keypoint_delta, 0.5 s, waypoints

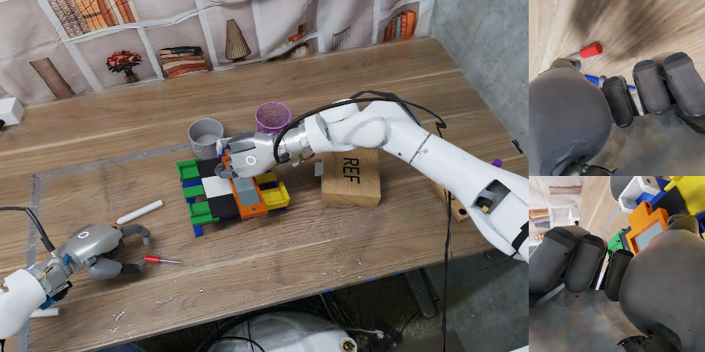R -63 770 555, -34 70 63, 93 16 32, 57, tips -40 -137 230, -36 -203 231, -10 -145 131, 11 -149 125, 27 -153 115. L -262 831 353, 57 82 7, 0 -9 100, 34, tips -29 144 235, -29 186 236, -4 146 139, 19 148 135, 33 153 123. Camera 875, 0 83 55, 100 0 0

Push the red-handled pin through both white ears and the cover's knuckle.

R500500500541508514461494486i500500500l500500500 L503522503501501492498500501t501501500i500499500
